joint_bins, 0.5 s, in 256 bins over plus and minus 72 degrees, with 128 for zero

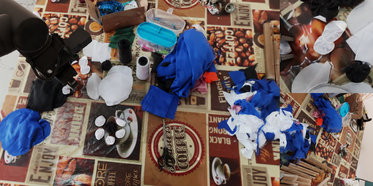R joints 23 -21 -63 -153 11 74 95, 252 -436 216, 73 31 -61, 38 -93 -1, 107. L joints 80 140 66 -86 106 69 10, 449 233 19, 0 0 -100, -65 -76 0, 25. Camera 153 3 711, 35 -1 -94, -1 -100 0

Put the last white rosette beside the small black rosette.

128 128 128 128 128 128 128 255 125 128 129 127 144 130 141 28
